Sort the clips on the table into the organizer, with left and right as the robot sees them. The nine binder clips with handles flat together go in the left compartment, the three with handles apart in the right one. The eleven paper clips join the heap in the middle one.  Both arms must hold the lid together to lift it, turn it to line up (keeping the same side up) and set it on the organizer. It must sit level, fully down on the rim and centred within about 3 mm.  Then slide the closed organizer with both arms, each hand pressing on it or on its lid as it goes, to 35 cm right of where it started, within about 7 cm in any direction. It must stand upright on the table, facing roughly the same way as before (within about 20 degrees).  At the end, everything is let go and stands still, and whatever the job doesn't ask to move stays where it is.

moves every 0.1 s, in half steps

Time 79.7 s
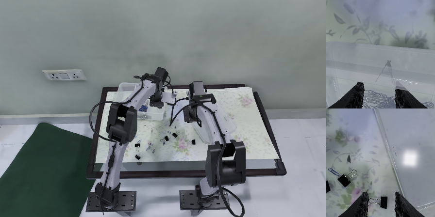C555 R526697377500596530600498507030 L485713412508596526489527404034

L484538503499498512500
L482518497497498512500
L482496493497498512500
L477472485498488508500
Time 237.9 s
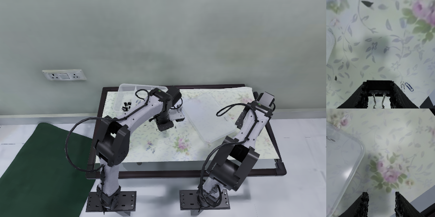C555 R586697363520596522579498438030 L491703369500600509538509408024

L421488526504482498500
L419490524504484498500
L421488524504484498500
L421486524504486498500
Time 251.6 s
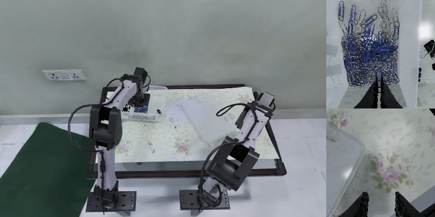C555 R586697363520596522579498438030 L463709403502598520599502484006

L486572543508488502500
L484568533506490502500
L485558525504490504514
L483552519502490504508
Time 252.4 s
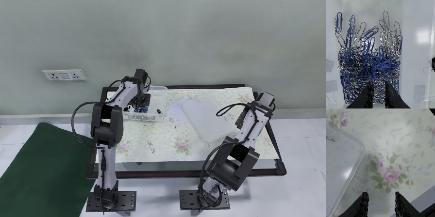C555 R586697363520596522579498438030 L464713406502597523599501485014

L482472489496478502500
L485448483494464500500
L489428473494454496500
L494418462494446496500
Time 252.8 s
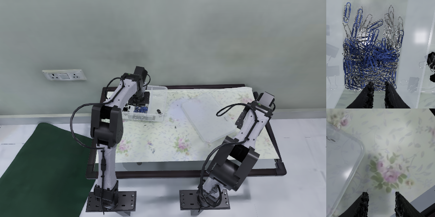C555 R586697363520596522579498438030 L463708404501598519600499499014

L497426442492442496511
L503434432492442496511
L510454422492442496507
L510474414490440496500
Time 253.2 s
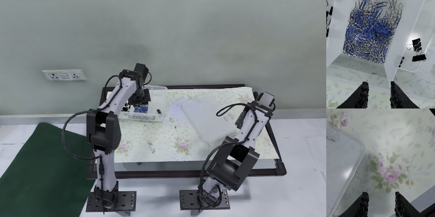C555 R586697363520596522579498438030 L466696394501599516597495522025

L508502408486438497500
L510516410486438497500
L512526416486438499500
L512528418488438499500
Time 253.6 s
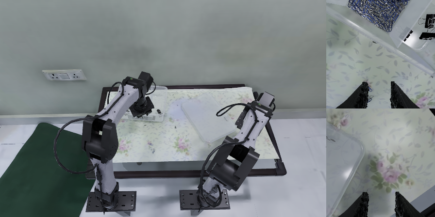C555 R586697363520596522579498438030 L470697380500600508588496546025

L514532425492438500500
L513536427494436500500
L517542437496436498500
L517544447498438498500
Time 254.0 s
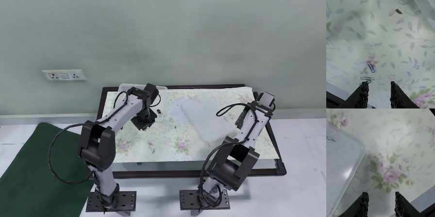C555 R586697363520596522579498438030 L473702366498600500574501568025

L512534469502452498500
L511532476502456498500
L513530481504460498500
L511534476502462500500
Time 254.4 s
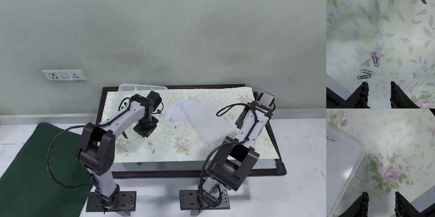C555 R586697363520596522579498438030 L475707360498600498560503580025

L509532478500468500500
L505530488502474498500
L502528496504480498500
L500528498504484500500
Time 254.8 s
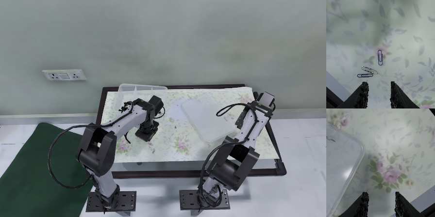C555 R586697363520596522579498438030 L476710358499600497552504585025

L502526500504488500500
L500526500504490500500
L498530498502490500500
L498526498502492500500
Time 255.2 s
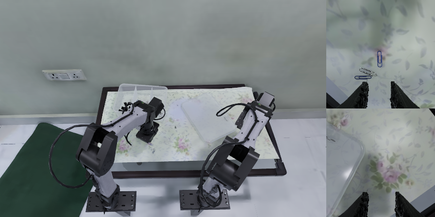C555 R586697363520596522579498438030 L477712357499600497550503587025

L498520500502492500500
L498516502502494502500
L496516500502494502500
L496516498502494502500
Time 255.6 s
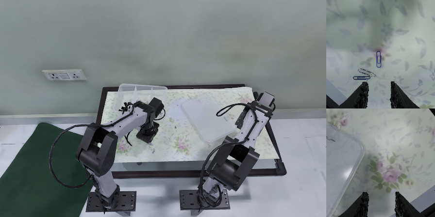C555 R586697363520596522579498438030 L477713358500600498549502587025

L496516498
L496512500
L498506502
L498504504
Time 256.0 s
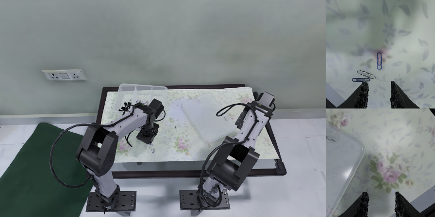C555 R586697363520596522579498438030 L477714357500600498547502588025

L498504500
L496502500
L496502500
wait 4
L498526500
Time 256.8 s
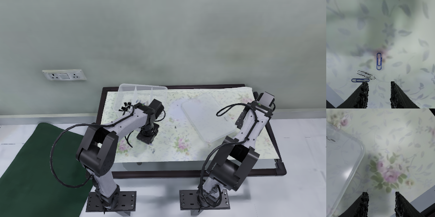C555 R586697363520596522579498438030 L477715357500600498547501588025

L498552500
L500562502
L504560506
L506540510
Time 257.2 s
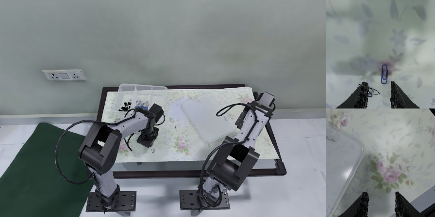C555 R586697363520596522579498438030 L476722356500600497547502588025

L506522510
L504512508
L502512504
L500510502
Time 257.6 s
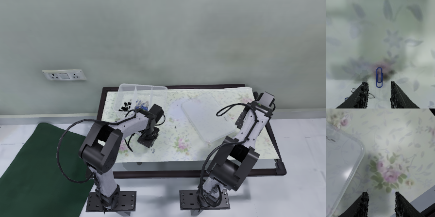C555 R586697363520596522579498438030 L477723357501600499547500588025

L500510500
L498518500
L500522500
L500522500
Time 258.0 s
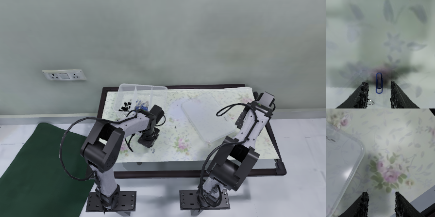C555 R586697363520596522579498438030 L477726357500600498547502588025

L500520500
L500514500500502500495
L500514500498502500495
L498514500498502502494
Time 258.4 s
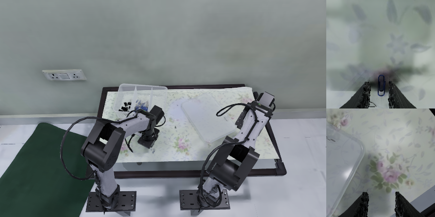C555 R586697363520596522579498438030 L477726357499600497547503588020

L500514500500502500494
L500514502500502500494
L502514504500502500494
L502514504500502500494
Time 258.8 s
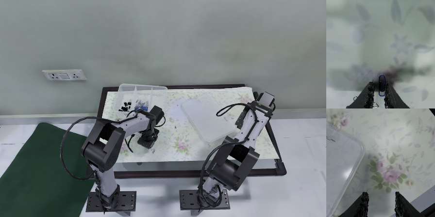C555 R586697363520596522579498438030 L476726356499600497547504588012

L504514506502502500495
L504514506502502498495
L504514506502502498495
L504514506502502498495
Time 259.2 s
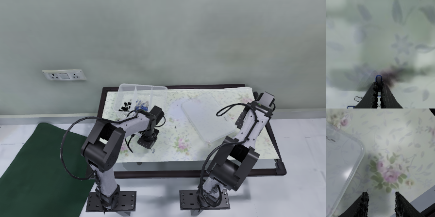C555 R586697363520596522579498438030 L476726356499600496547504588006

L504514506502502498495
L504514508502502498495
L504514508502502498495
L504492506502502498507
L504472506
L504436506
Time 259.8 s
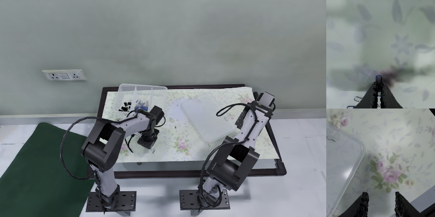C555 R586697363520596522579498438030 L476726356499600496547504588006

L506400508
L504404506
L498424498
L491454486
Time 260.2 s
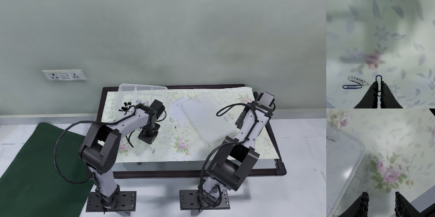C555 R586697363520596522579498438030 L478718359500600499547501588006

L491468484
L494468490
L496468492
L498470496
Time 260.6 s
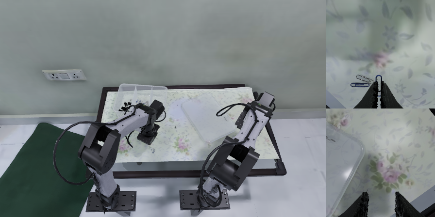C555 R586697363520596522579498438030 L477716358499600497547503588006

L500474498
L500486498
hold
hold
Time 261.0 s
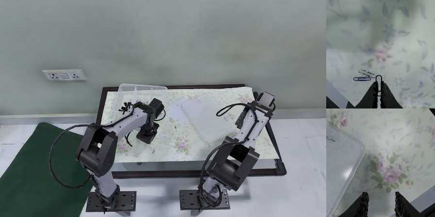C555 R586697363520596522579498438030 L477713357499600498548502588006

hold
L502502502
L502502502
L502502502
L502502502
L502502502
L504502500
L504502500
L499484514502508500500
L495464526506518500500
L488450543508528500500
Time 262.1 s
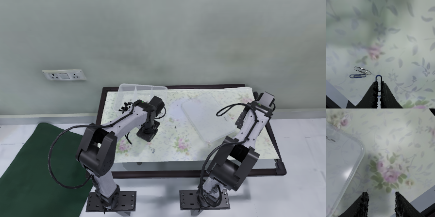C555 R586697363520596522579498438030 L478710360501600501552499585006

L476450551506534502500
L465458558506536506500
L463470560504540508500
L465486562501542512500
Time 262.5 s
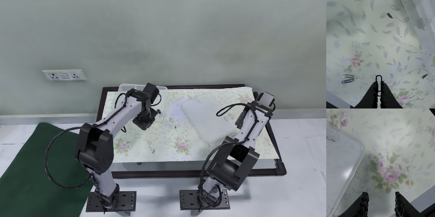C555 R586697363520596522579498438030 L475700371503600509565491576006

L463492566501542514500
L465498570501544514500
L462500574503544514500
L462508576505542514500
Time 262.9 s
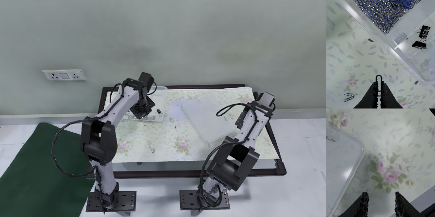C555 R586697363520596522579498438030 L471696383503599513579490561006

L462516578505542514500
L464528578505542514500
L466538582507542514500
L470554579507542514500
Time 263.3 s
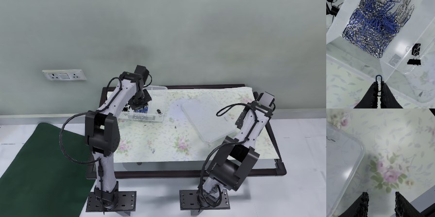C555 R586697363520596522579498438030 L466698394502599515589491544006

L474562579509542514500
L480574575513538513500
L485578573516534511500
L487576563514524509500
